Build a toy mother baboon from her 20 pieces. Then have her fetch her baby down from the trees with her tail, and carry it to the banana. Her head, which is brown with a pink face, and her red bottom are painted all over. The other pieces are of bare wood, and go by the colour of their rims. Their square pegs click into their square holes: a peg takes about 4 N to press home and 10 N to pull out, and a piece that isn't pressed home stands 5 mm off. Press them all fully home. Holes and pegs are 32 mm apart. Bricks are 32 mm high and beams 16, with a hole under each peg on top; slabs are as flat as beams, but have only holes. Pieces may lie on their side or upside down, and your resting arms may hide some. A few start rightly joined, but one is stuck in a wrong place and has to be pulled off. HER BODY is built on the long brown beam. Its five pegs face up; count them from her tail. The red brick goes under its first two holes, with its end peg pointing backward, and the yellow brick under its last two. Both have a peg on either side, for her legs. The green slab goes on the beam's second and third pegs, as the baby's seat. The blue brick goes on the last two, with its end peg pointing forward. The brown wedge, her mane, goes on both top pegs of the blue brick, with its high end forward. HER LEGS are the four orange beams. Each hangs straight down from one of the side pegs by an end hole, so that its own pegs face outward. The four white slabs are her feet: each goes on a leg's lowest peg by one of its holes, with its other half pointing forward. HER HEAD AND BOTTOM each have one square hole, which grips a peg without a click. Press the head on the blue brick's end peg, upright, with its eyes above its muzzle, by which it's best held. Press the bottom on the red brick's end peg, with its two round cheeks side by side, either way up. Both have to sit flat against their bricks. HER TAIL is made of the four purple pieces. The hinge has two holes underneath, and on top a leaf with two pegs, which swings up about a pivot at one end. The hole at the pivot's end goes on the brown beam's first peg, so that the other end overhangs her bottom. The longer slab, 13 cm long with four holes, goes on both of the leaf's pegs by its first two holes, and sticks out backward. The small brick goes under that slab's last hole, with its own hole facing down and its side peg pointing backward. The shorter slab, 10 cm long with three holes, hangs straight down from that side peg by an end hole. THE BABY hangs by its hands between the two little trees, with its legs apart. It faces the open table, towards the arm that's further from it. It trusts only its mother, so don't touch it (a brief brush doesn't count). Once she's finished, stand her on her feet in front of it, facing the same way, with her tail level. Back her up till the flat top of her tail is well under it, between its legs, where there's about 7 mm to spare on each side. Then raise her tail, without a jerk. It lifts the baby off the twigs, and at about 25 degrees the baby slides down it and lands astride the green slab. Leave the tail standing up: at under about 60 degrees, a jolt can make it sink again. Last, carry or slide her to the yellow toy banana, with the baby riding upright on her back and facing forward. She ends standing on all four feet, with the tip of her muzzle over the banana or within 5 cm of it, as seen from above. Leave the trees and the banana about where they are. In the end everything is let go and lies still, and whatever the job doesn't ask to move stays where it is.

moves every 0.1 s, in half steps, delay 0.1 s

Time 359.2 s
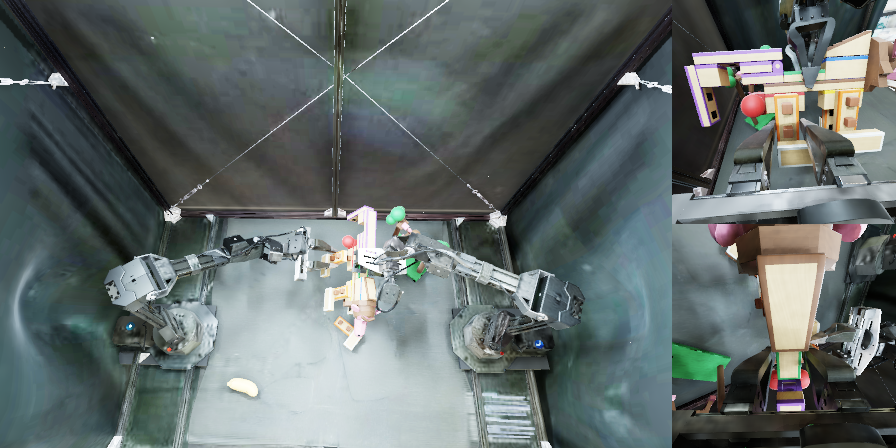C563 R517757340448586496414448503031 L504760351597523493490510401030

L506502502
L506502502
L504504501
L503504503
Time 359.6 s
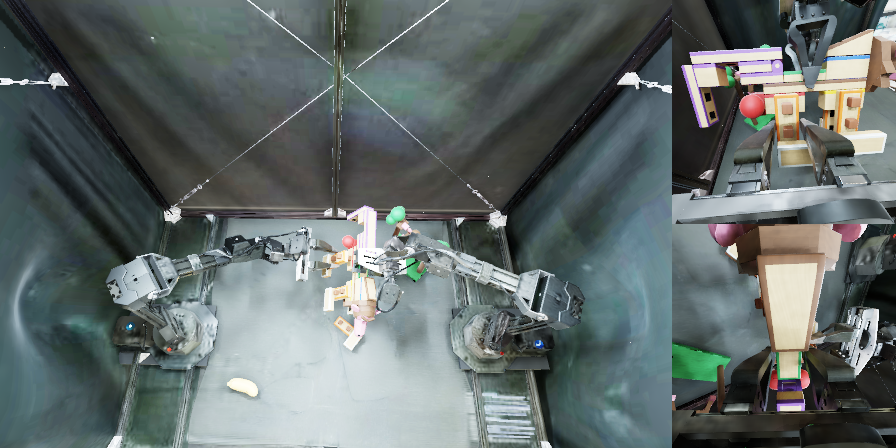C563 R517757340448586496414448503031 L504760351597523493490510401030

L505502503
L506504502
L504504501
L504504501
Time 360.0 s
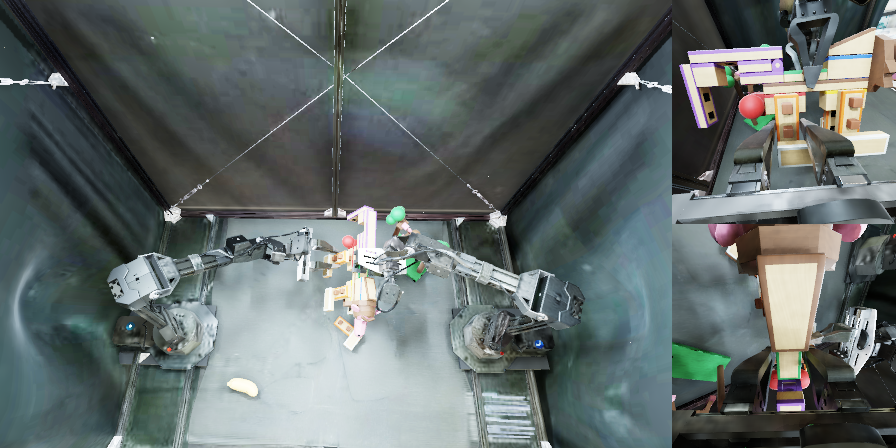C563 R517757340448586496414448503031 L505761351597523493490510401030

L505502503
L506502502
L504502501
L504502501
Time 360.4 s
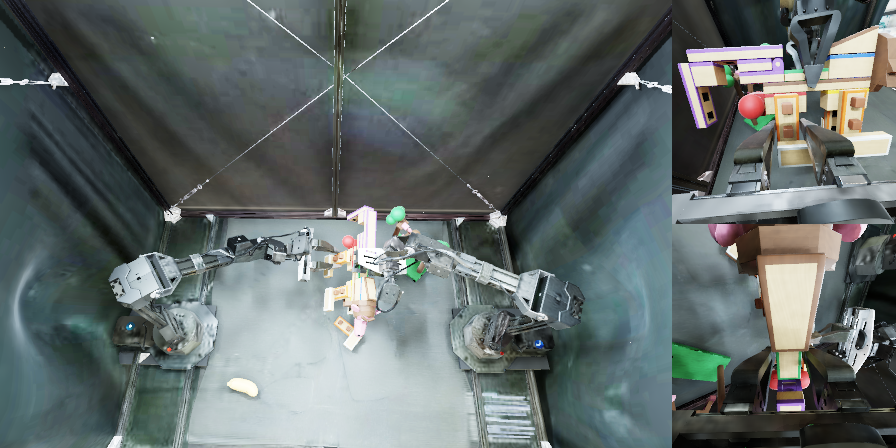C563 R517757340448586496414448503031 L506761352597524493490510401030

hold
hold
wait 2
R497496497501500502490 L503502497
R493492496503498505490 L508504494
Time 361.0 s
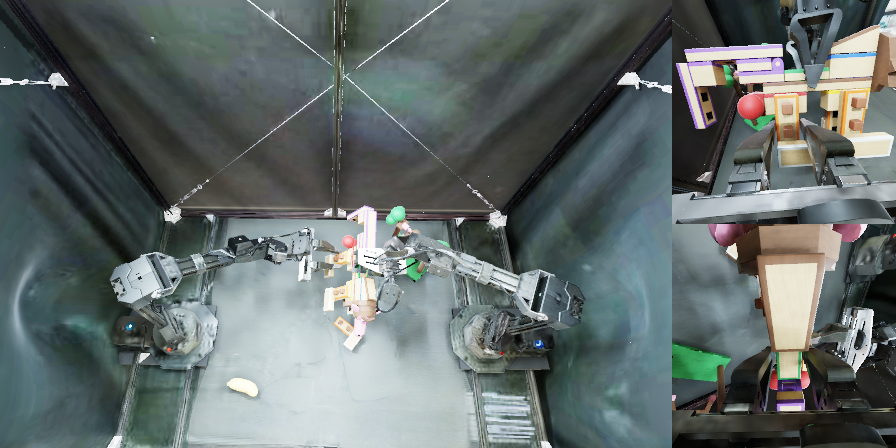C563 R517757340448585497415448503031 L506761352597523493491510401030

R489490495503496505490 L509508490
R485488494505496505490 L507510489501502502490
R486488492504496507490 L507510487
R485488494504496507490 L509512488
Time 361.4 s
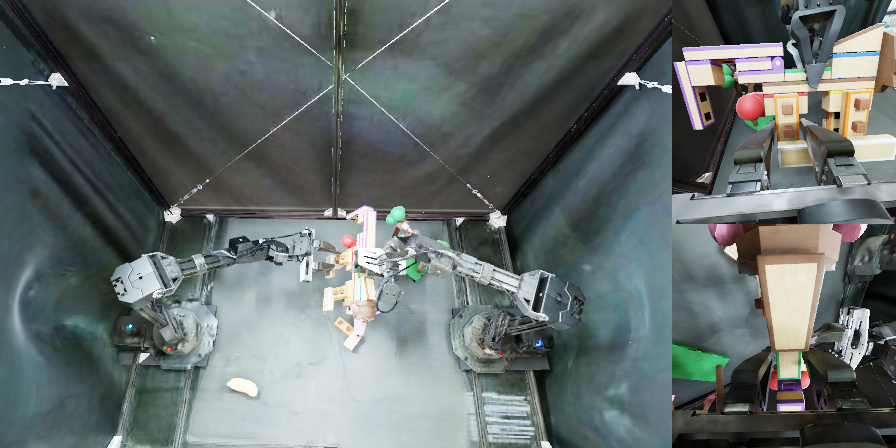C563 R516756340447585497415447502031 L507762351597523494491511401030

R487486495502496507490 L510512486
R485484494502494507490 L512512487
R485484494502494507490 L512510487
R484484492502496507490 L510510486
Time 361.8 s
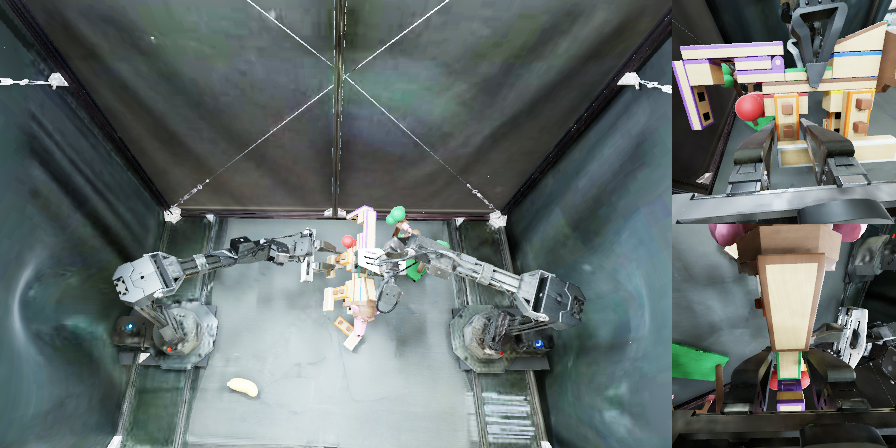C563 R517757340448585497415448502031 L508762352597523494492511401030

R482484491502496509490 L508510484
R482484489502496509490 L508508484
R486486492500498506490 L506508485
R491490494499498504490 L503504490
R495494497498500501490 L502502492498502499490
R495494497 L502502494
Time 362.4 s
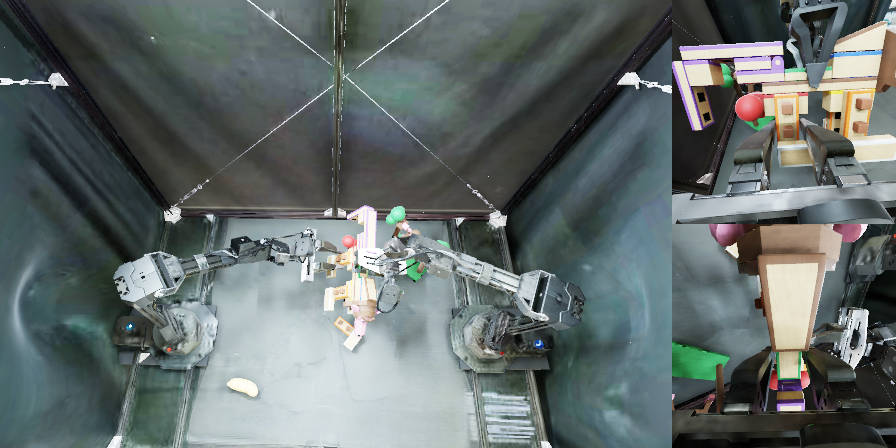C563 R517757340448586497414448502031 L508763352597524494491511401030

R495494497 L501502496
R494494498 L502502494
R494494498 L501500496
R494494498
R494494498 L501500496
R494494498 L501502496
R494494498
R494494498
R494494498
R494494498
R494494498
R498496501499502502490 L497500503
R503498503498502499490 L496500509499498502490
R503500503 L496502509
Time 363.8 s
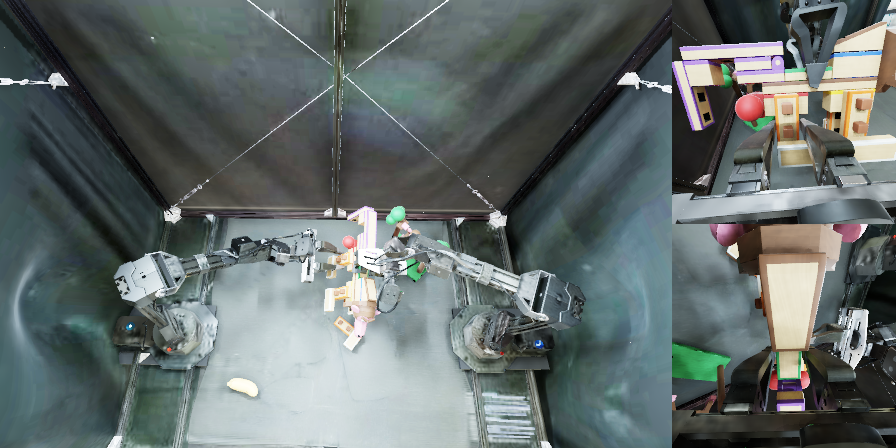C563 R517757340448586496414448503031 L508763351597523493491511401030

R505502503499502498490 L496500509
R509504506 L493498511
R509504506 L495498513
R507502506 L493498513
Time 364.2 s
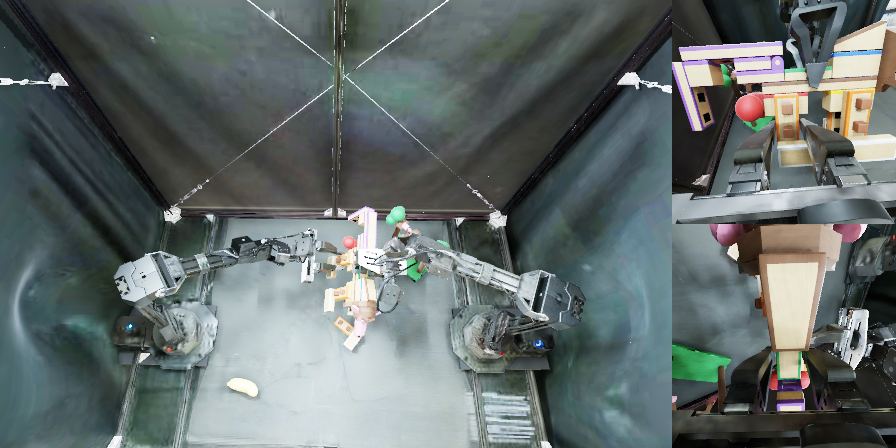C563 R517757340448586496414448503031 L508763351597524493490510401030

R507502506 L493498513
R507502506 L495498511
R507502506 L495498513
R507502506 L495498511
R507502506 L493498513
R507504506 L495498511
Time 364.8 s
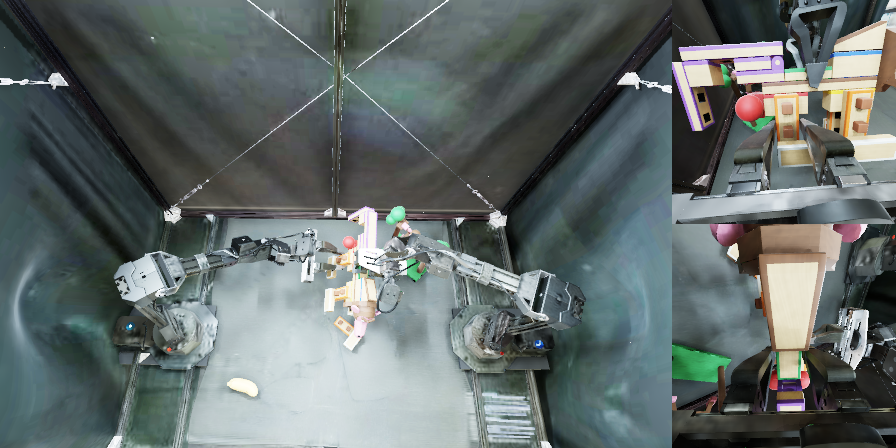C563 R517757340448585496414448503031 L508763351597524493490510401030

R507504506 L495500511501496498522
R505504505 L495498511501496498522
R505504505 L494500509500496500518
L497504497
L500504492
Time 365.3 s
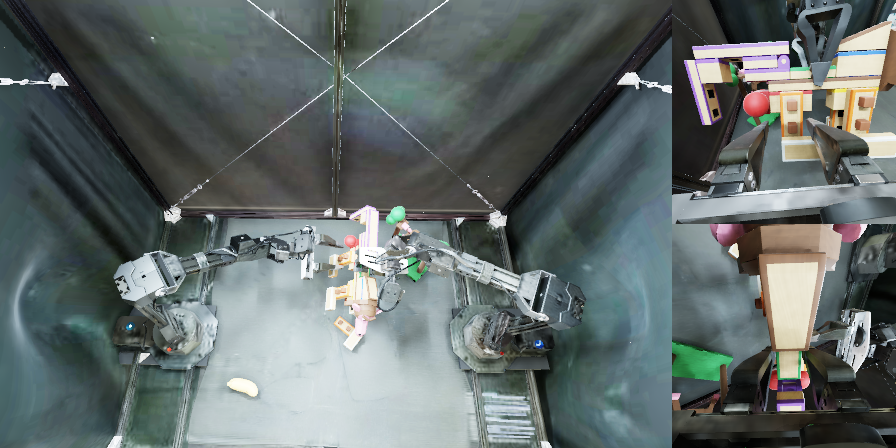C563 R518757341449586496414449504031 L507762354597524496493511401051

L501502490
L501500490
L500498494
L501496496
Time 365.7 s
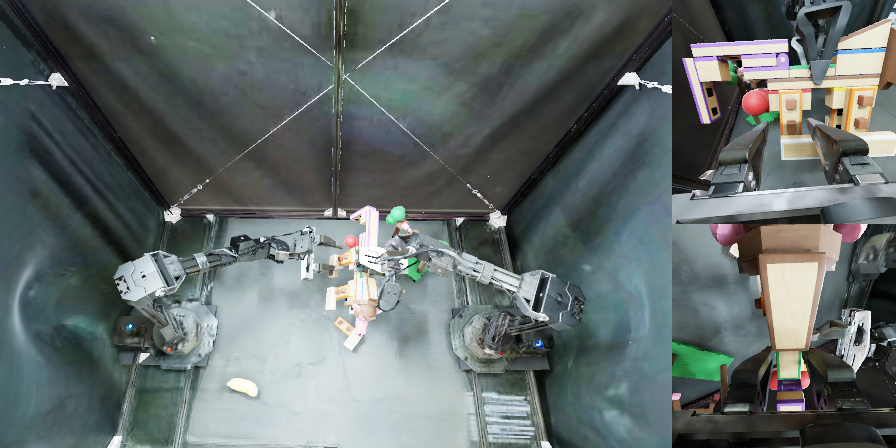C563 R518757341449586496414449504031 L507763354597524495492511401051

L495496497
L490494499
L477492502
L467488502
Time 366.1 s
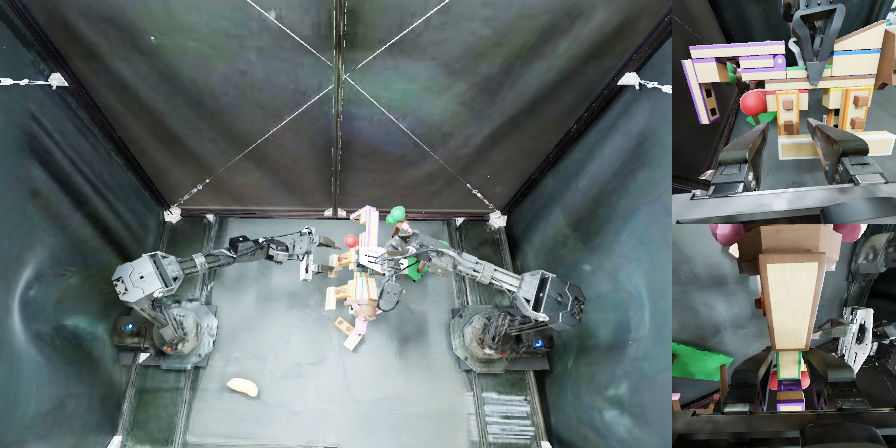C563 R518757341449586496414449504031 L506762352597524494492511401051

R504492501501502498490 L443482512
R507484504 L424480522501496498500
R518464511500506500490 L403484539498486499500
R524442521499508504490 L390488550498478499500
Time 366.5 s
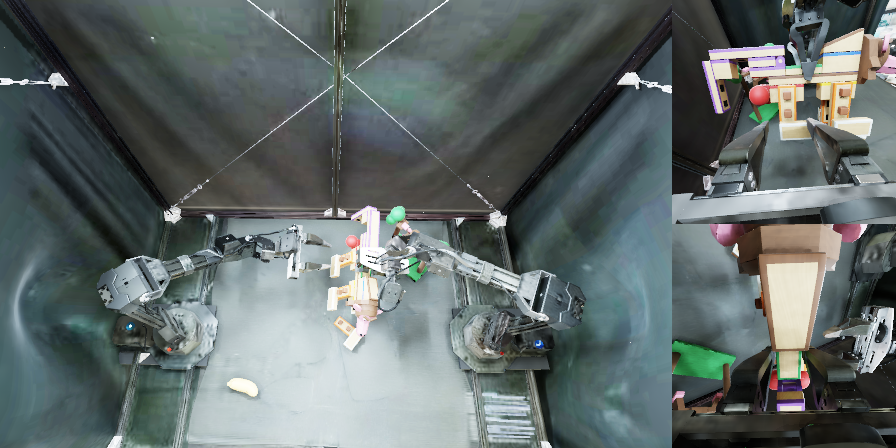C563 R520757341451587496413451505031 L494759355597523497494512401051

R536422528501512504490 L403496570489466501500
R544412530501514504490 L420502585481456501500
R551410526501514504490 L465510594467444502500
R554412522501512504490 L501512599454438501500
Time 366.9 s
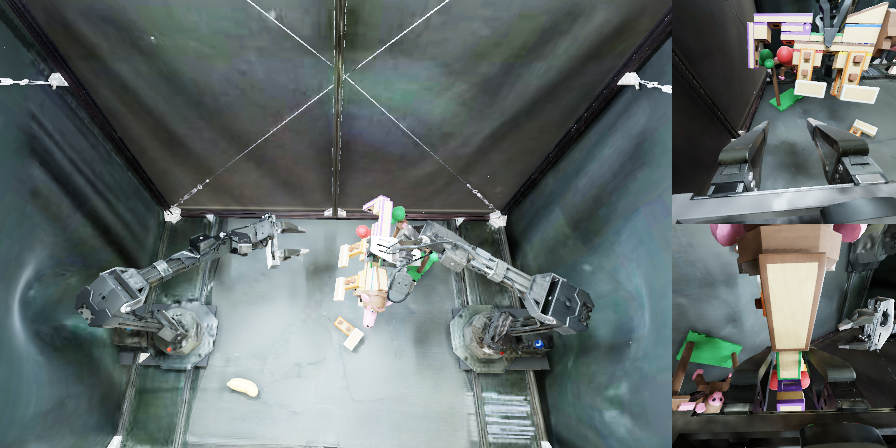C563 R527744345450586500414450511031 L479757369595524520520501402051

R557416519501512502490 L539520589444434500500
R558418515501514502490 L564526579439434497500
R555426510501512502490 L573540554435434497500
R552434507501512502490 L571548535433434497500
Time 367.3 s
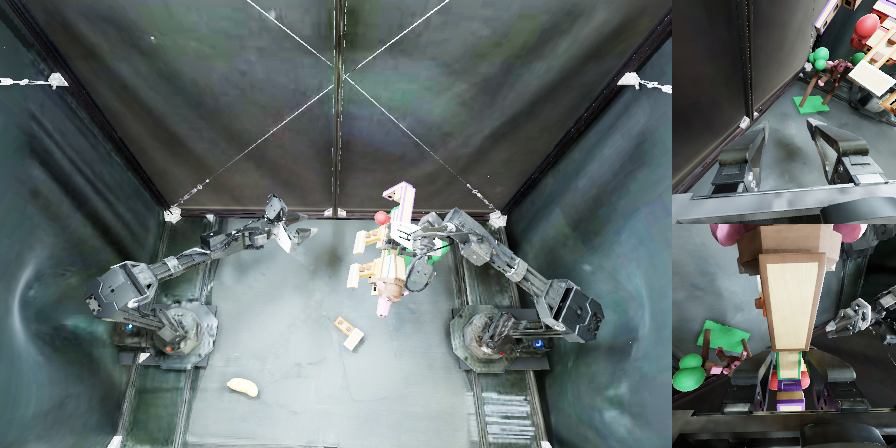C563 R539730347449586504415449517031 L489762383579537548561463430051

R538452506499508502490 L564560506432434499500
R526464505500506500490 L561566487434434501500
R512478503 L556572459437436504500
R503488503 L548578436436434508500
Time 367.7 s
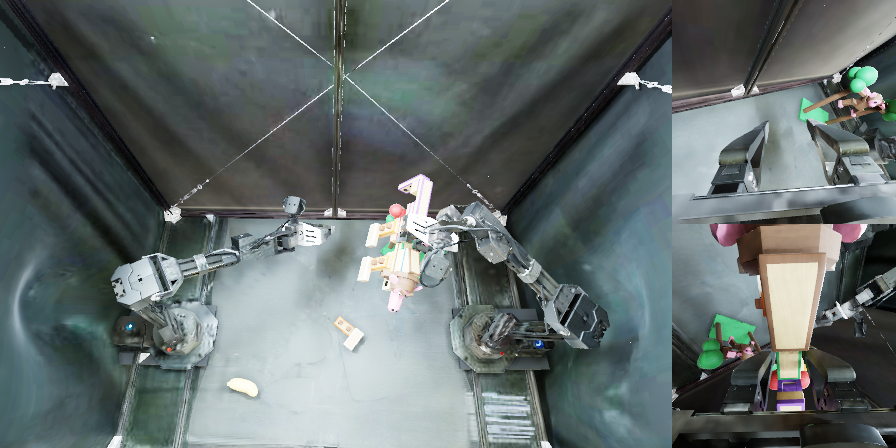C563 R543725348450586505416450519031 L497771381560557556578443475051

R499492504 L539580407439436513500
R497494503 L532580386442436518500
R497494503 L520574367446440523500
R498494506 L509568356449442528500
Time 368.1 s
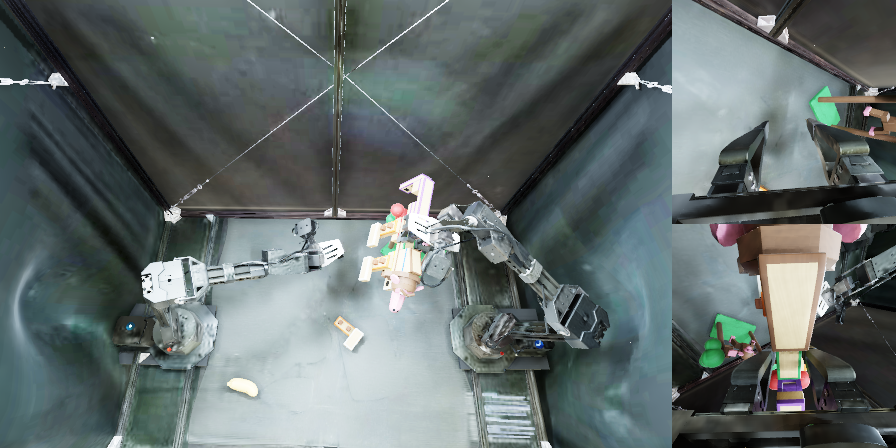C563 R543724348449586506416449519031 L502787357527584546581454536051

R499496504 L495556346457448532500
L485548343462450536500
R497504503 L485536349470458538500
R497502503 L489526359475462539500
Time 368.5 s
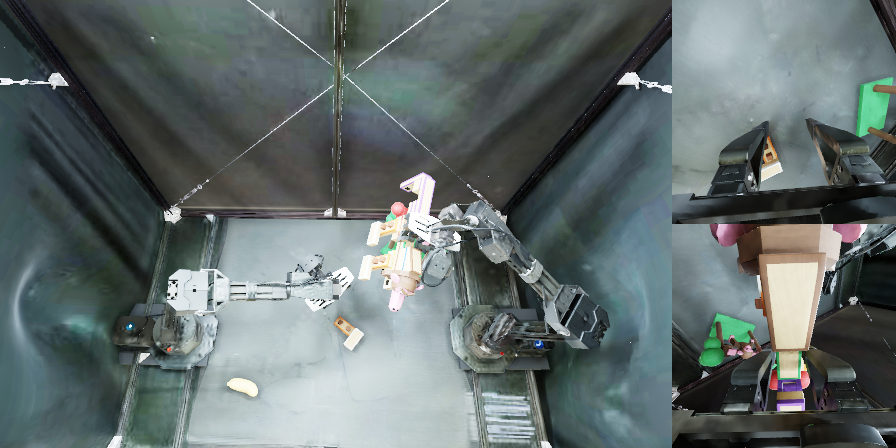C563 R543724348449586506416449519031 L499795332501595530574479564051

L517514389484470531500
L541508414490478524500
L558512453494484515500
L565522480500490508500
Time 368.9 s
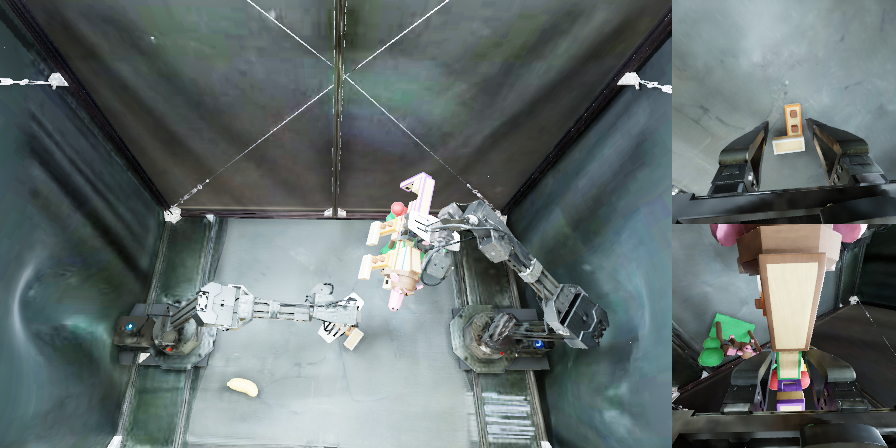C563 R543724348449586506416449519031 L505798314481596520565497576051

L551528501501492502500
L533532507
L516524508
L508518508
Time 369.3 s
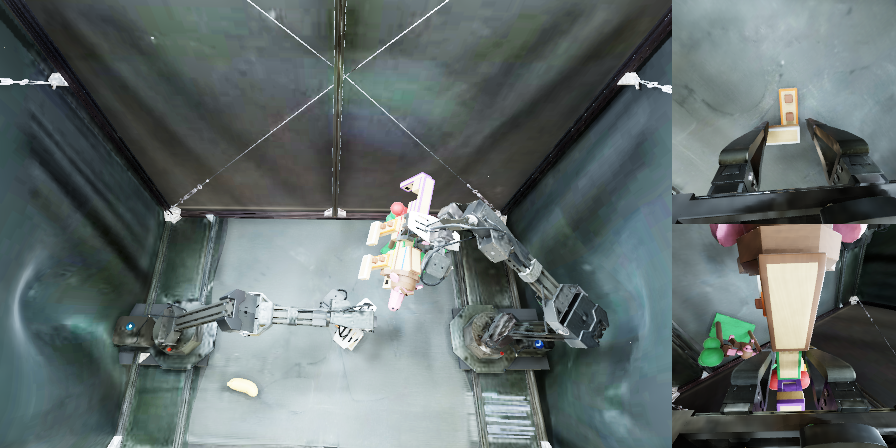C563 R543724348449586506416449520031 L510802313480596519564498577051

L504508509
L502504509
L501504511
L501502511
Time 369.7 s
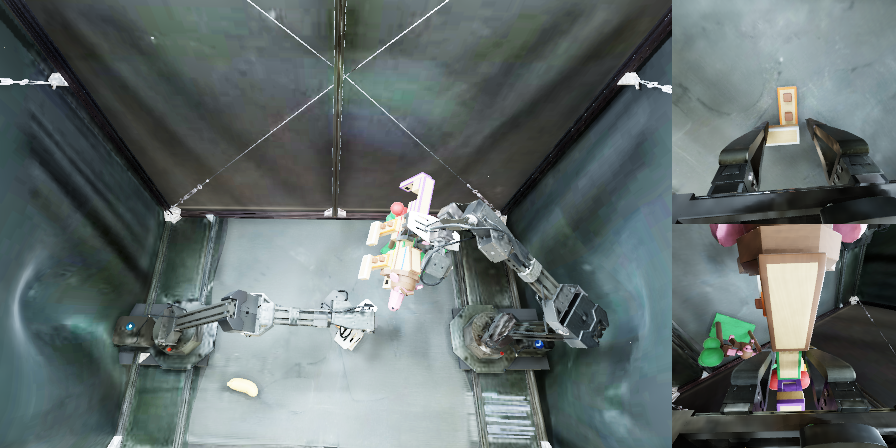C563 R543724348449586506416449520031 L511803313480596519563498577051

L499504510
L499502512
L500502508
L500502508
L500502506
hold
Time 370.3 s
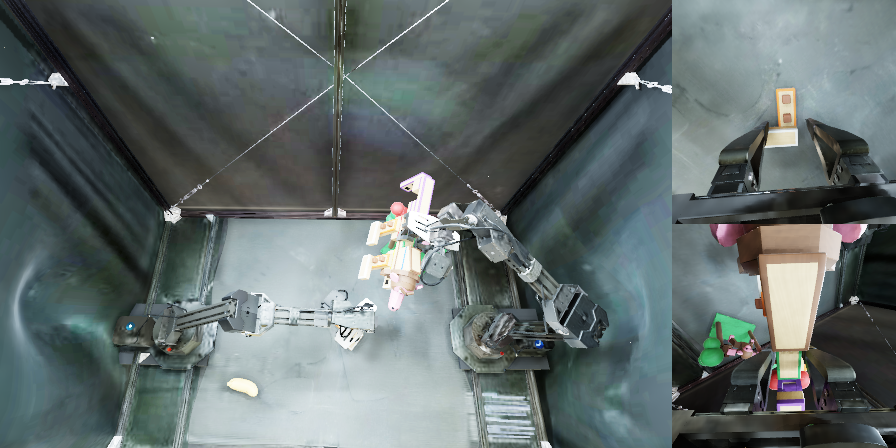C563 R543724348449586506416449520031 L511804314480596520563497578051

hold
hold
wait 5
L498520499
L493542502
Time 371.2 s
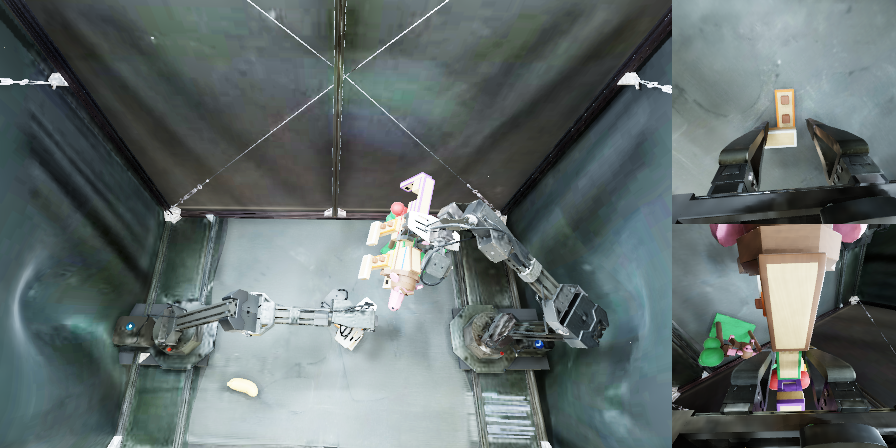C563 R543724348449586506416449520031 L511805315481596520563497578051

L491550504
L488552505
L488540505
L488532505
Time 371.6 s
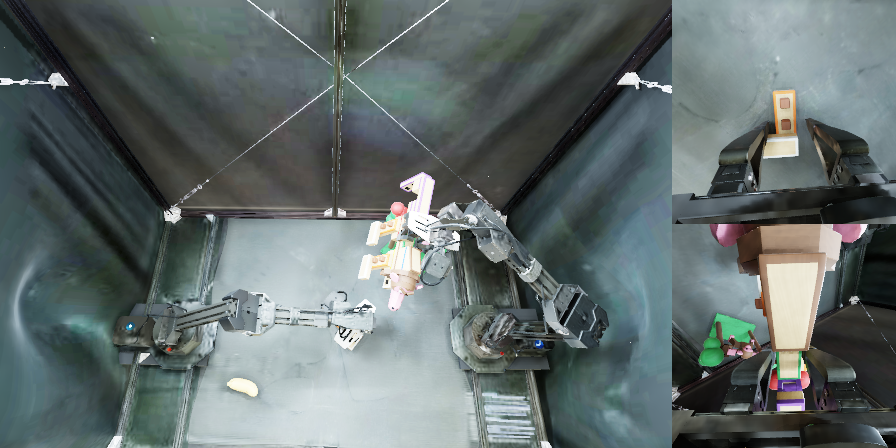C563 R543724348449586506416449520031 L511811315481596520563496578051

L491520502
L491512502
L492510500
L492508500
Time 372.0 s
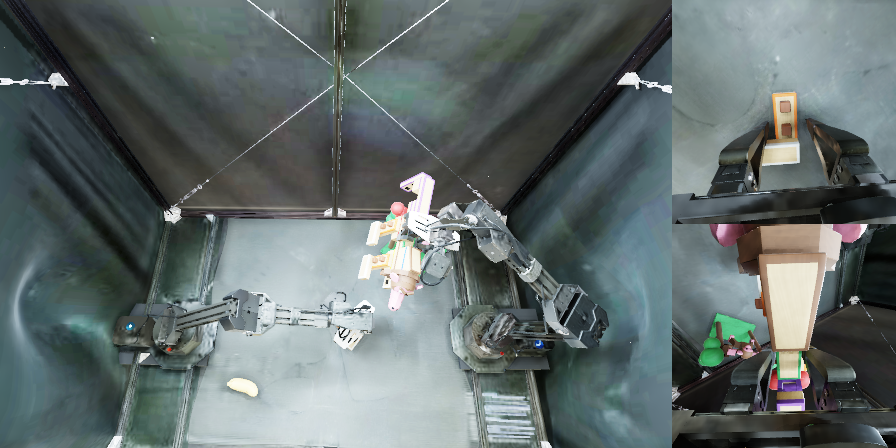C563 R543724348449586506416449520031 L510813315481596520563496578051

L492508500
L492508500
L496506501
hold
hold
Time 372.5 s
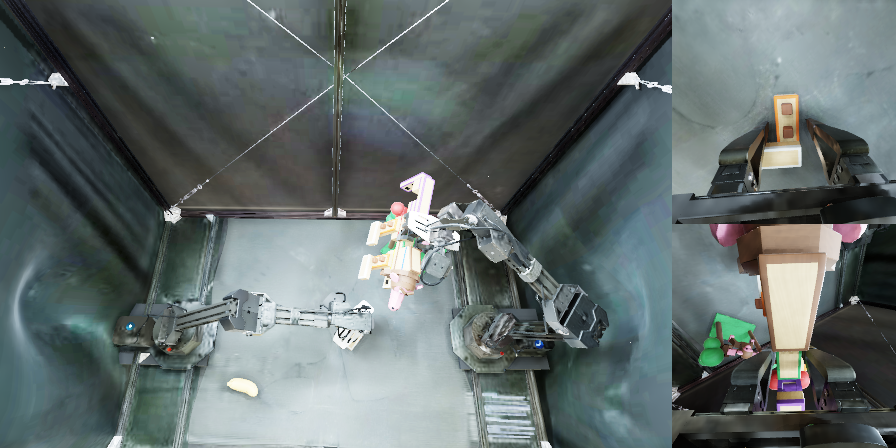C563 R543724348449586506416449520031 L510813315480596520563497578051

hold
R503496497498506506490 L498502501501500502460
R506492493496510509490 L500500500502500501460
R514480487492522516490 L500498500500500500463
R522474481488530522490 L502498499500500500470
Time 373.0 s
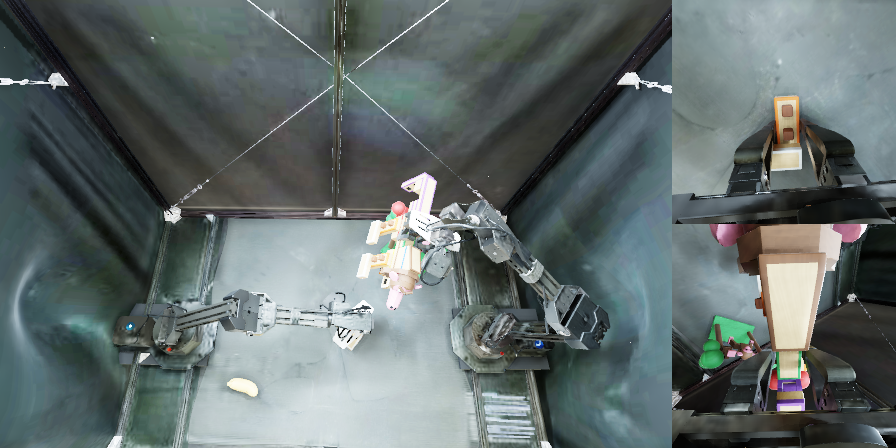C563 R544722347444583508422445529031 L509814315479596520563497578030

R525468474482538530490 L500498500500500500470
R528462470478544538490 L502498499500500500470
R531462469475546539490
R531464467473544540490
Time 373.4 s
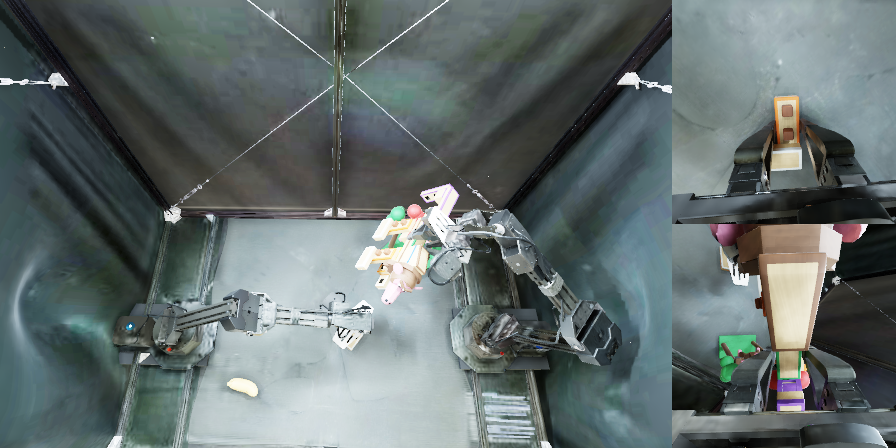C563 R548714342430570515447436556031 L509814315479596520563497578030

R527468466472542542490
R527468466471540542490
R526470465468538543490 L502492499
R526472465466538543490 L502488499
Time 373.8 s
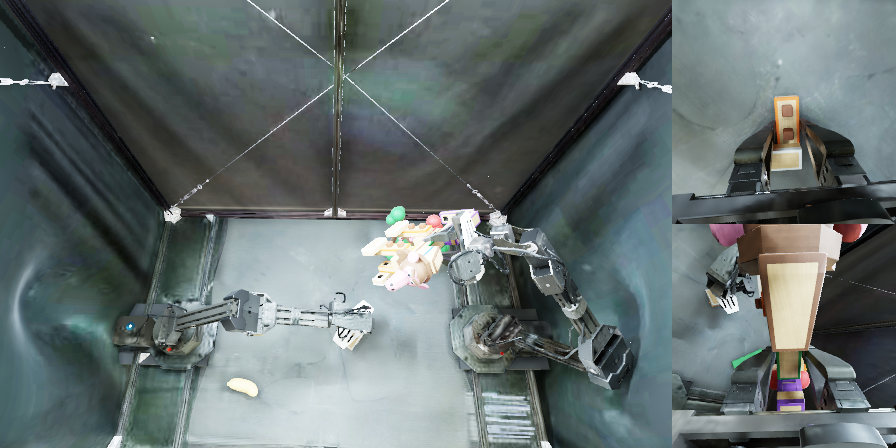C563 R553707336420556522477438575031 L509814315479596520563497578030

R523474467466534545490 L501468496499502498490
R523476467466532545490 L504450493
R506486479465524538490 L505418472498512493490
R489496487467514533490 L506388452494522490490
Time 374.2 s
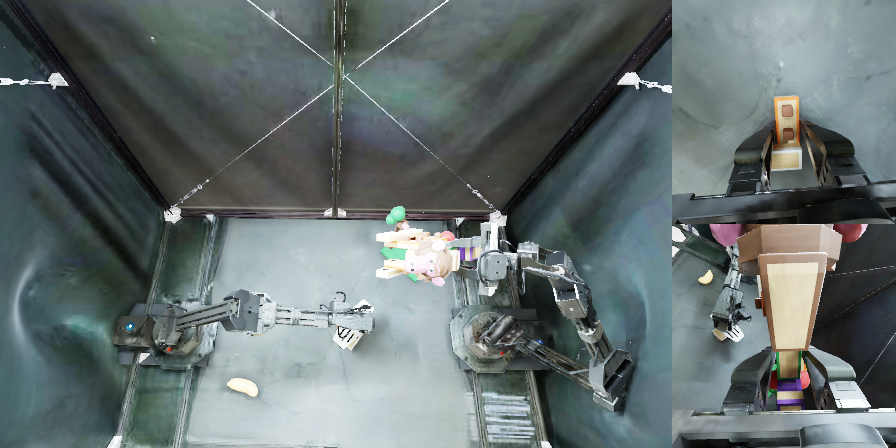C563 R557701330412537529511455589031 L509808314478595520564499577030

R458516502470500519490 L504362420492534483490
R435528512473490509490 L499352399489542480490
R409546518473480501490 L488350385487550480490
R395558516474474495490 L478350385487552480490
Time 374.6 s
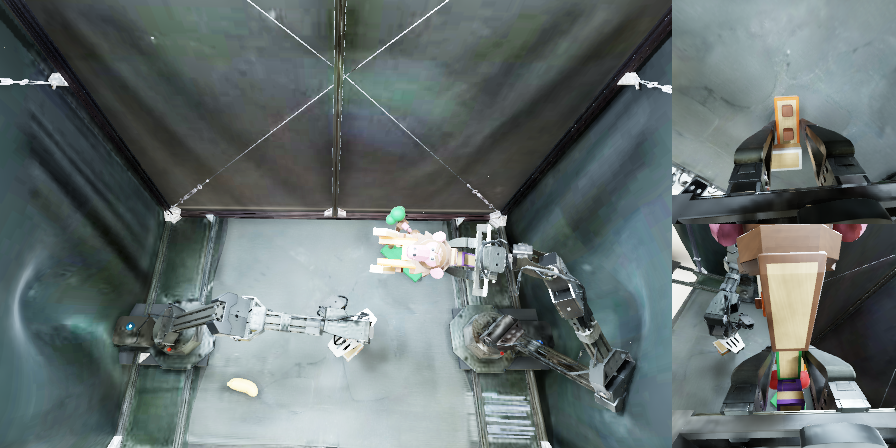C563 R546704331408535518507470595031 L508787298490598518582498558030

R390568511477474492490 L465350388487552480490
R391572505477474492490 L456354389485552479490
R396576496479476493490 L445356395487554480490
R401578491479478493490 L435360400487554480490
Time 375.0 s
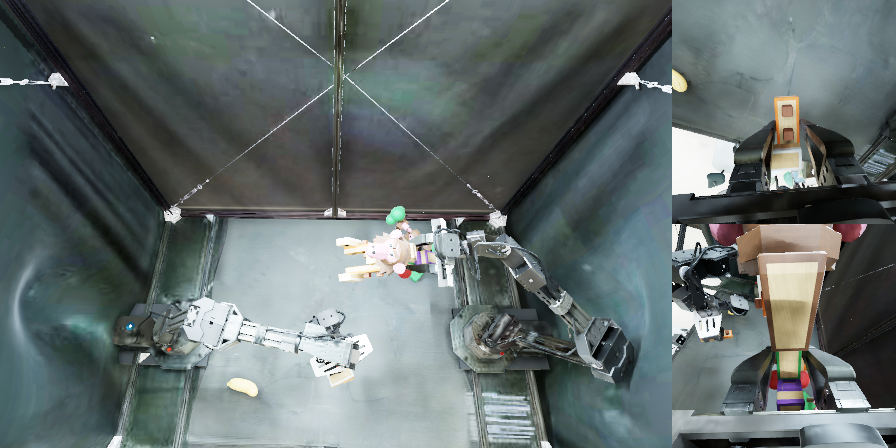C563 R528716332409541500492481598031 L501764278504599511595493529030

R406582482482480491490 L423364406487556480490
R409584476482480491490 L416368410487556480490
R420584467478484490490 L408378418489554480490
R431586462474486489490 L402386423493552480490
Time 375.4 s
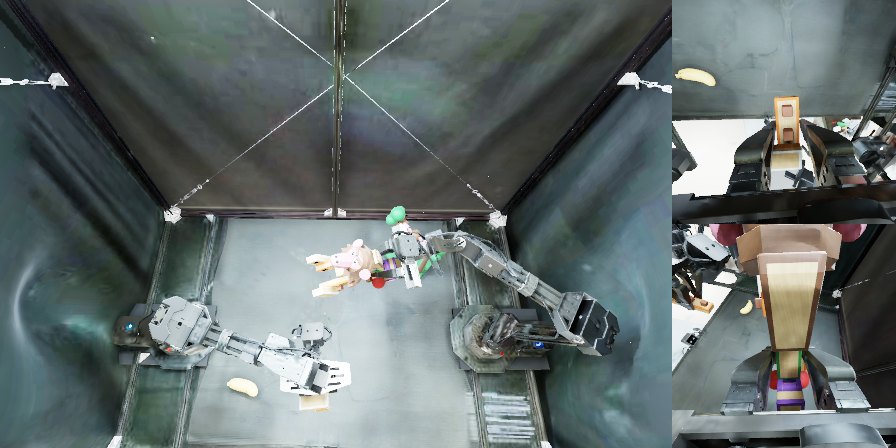C563 R513730328412546486481493598031 L487742262517598500598483498030

R450582454464494487490 L416414435502532476490
R465580445456498485490 L431438441509514471490
R483574440447506482490 L462466447517486459490
R494570434442510479490 L485480446520466447490
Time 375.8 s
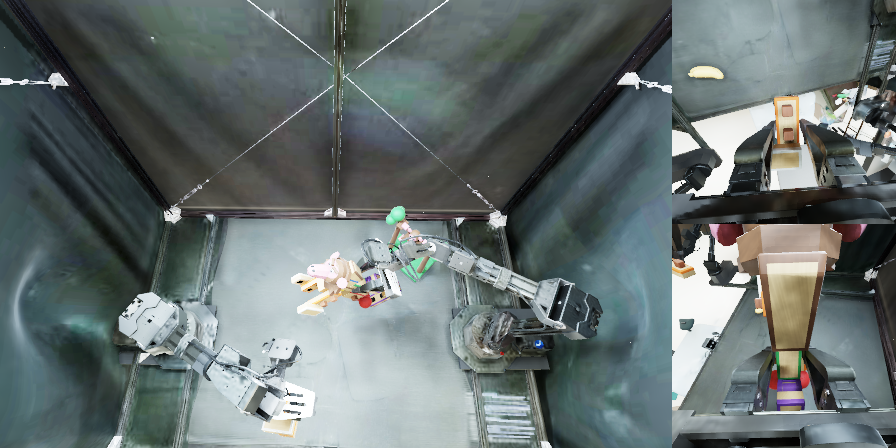C563 R507741322416549475481517597031 L477733253532595504594468491030

R501566432440512476490 L503484447517466436490
R505564433441514474490 L514480448516474432490
R509562434441514472490 L535494468524496446490
R513560433441514472490 L552512491537512462490
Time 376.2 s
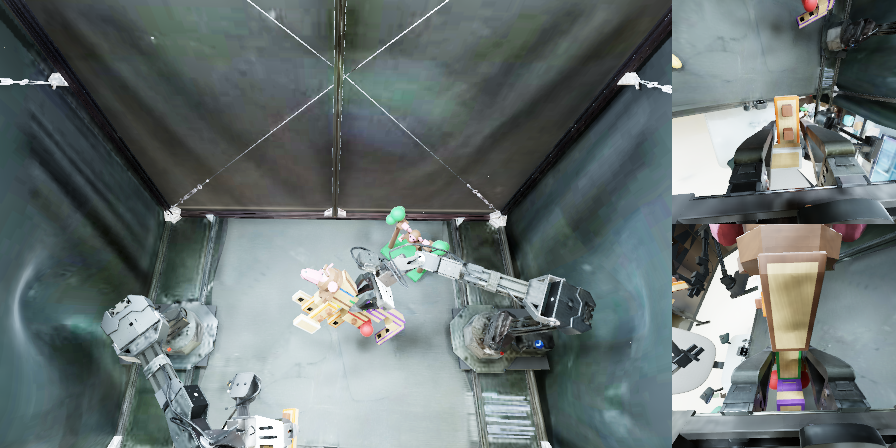C563 R507752312421551465497553585031 L479730243563575520577436502030

R517560434442516470490 L578548533554526491490
R519558435442516468490 L593580557567536513490
R520556437445516467490 L602600586571536531490
R522556438445516467490 L601604603571536537490
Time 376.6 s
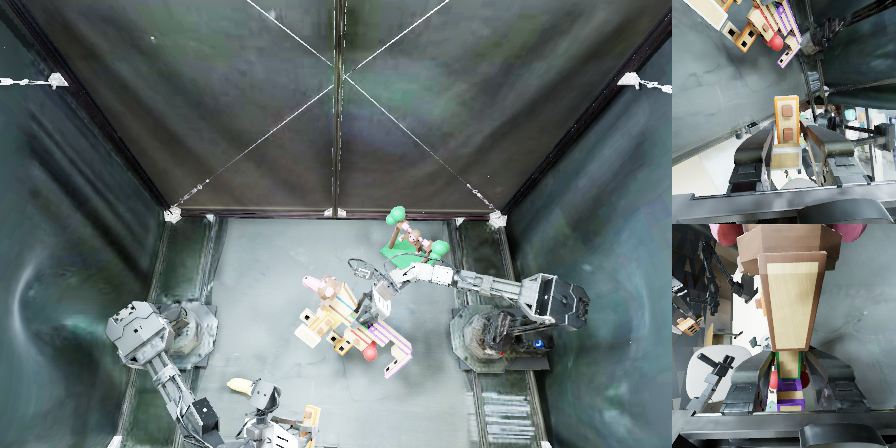C563 R510763302427552456522579557031 L495742253565568534575448460030

R523548444450514468490 L590604608564536539490
R524542448458512472490 L580604606557534542490
R521532460468508479490 L565594593545528534490
R517522467477506486490 L554588580534522527490
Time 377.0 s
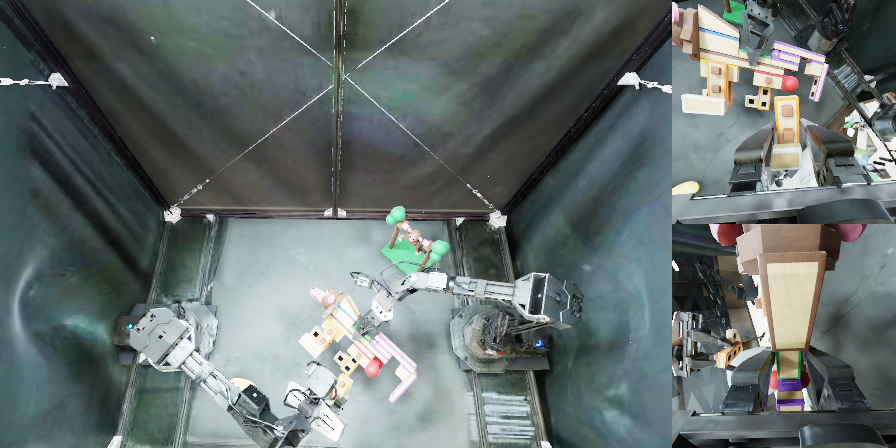C563 R512769297431552450538585536031 L508757269557570543573480435030

R514514477487502493490 L537572555520514518490
R511508482495498497490 L526558534512508509490
R508504486 L516538519507504504490
R508504486 L510526511505504503490
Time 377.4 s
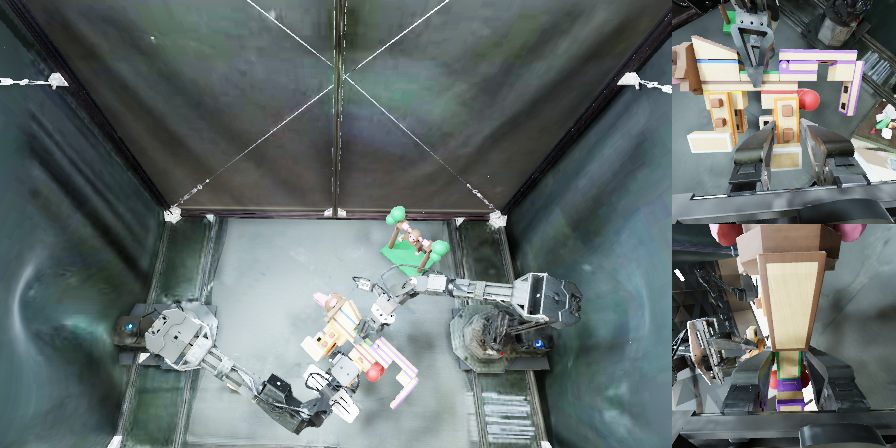C563 R512770296431552450541585532031 L513767276555570546571490430030

R508504486 L504514507503504503490
R508504486 L502510507
R507502489 L500510506
R504500493 L501508504
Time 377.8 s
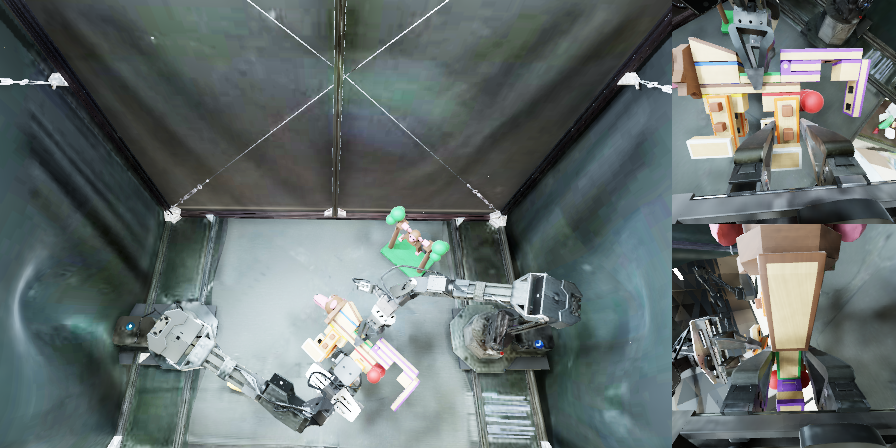C563 R513771294432552448542585532031 L513768276555570546571490430030

R503500497 L501508504
L501506504
L501504504
hold
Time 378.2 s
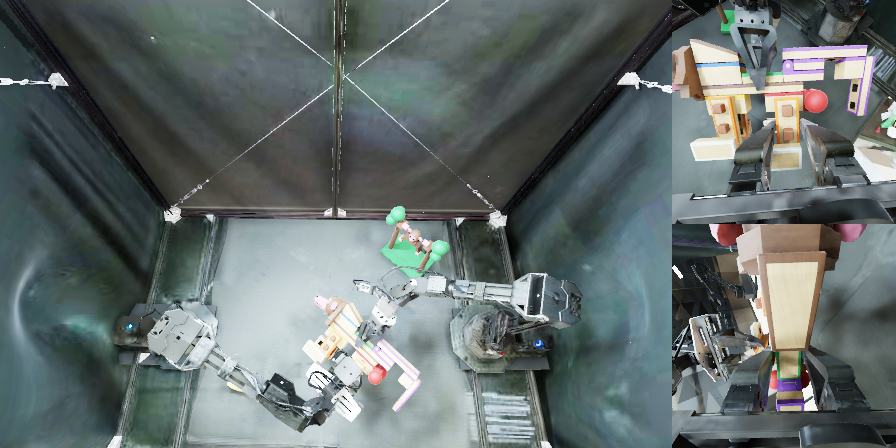C563 R513771294432552448541585532031 L513768277554570546570491429030

hold
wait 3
L501502502502500499490
L503506503
L503508503
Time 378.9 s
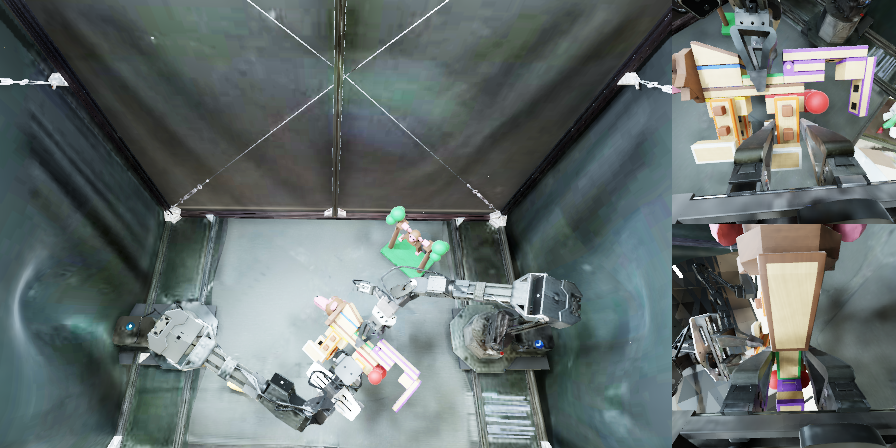C563 R513771294432552448541585532031 L514769278555570546570493429030

L503510503
L503508503
L503506503
L501504502
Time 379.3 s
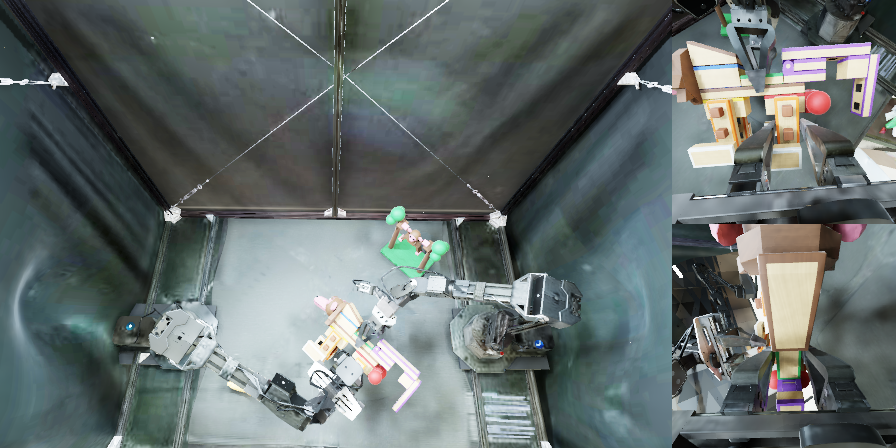C563 R513771294432552448541585532031 L514770278555569547569493428030

L501504502
L501504502
L501504502
L503504503
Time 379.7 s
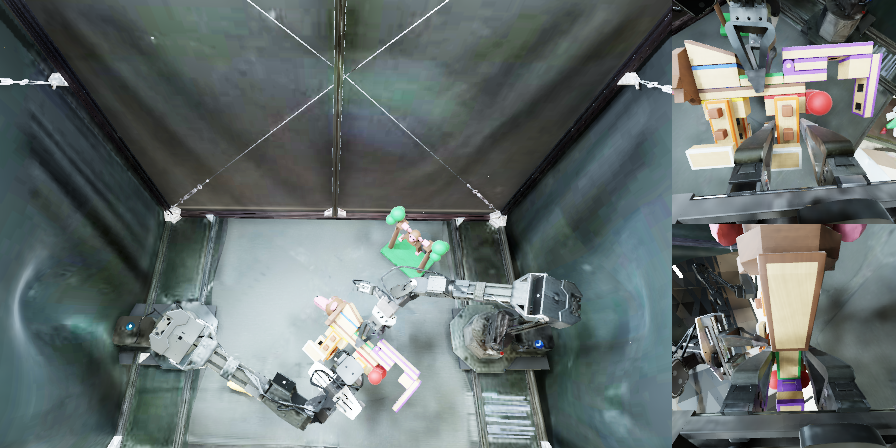C563 R513771294432552448541585532031 L514771278555569546569493428030

L501504502
L502504501
L501504502
L502504501
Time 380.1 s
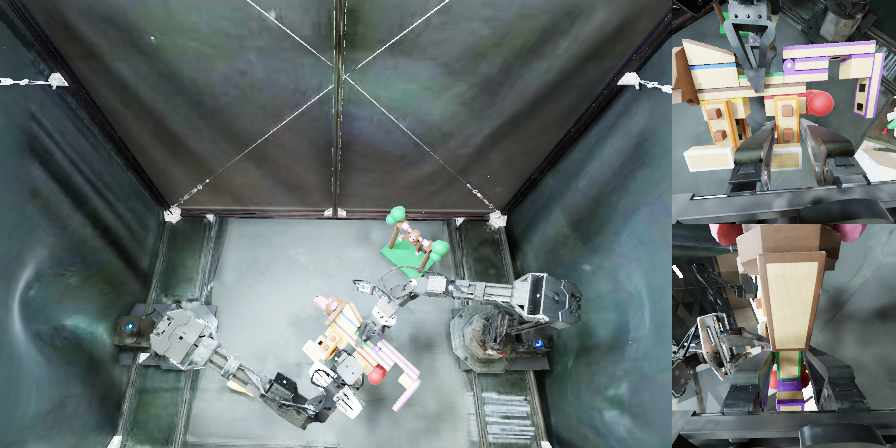C563 R513771294432552448541585532031 L515772279555569547569493428030

L504504501
L502504501
hold
hold
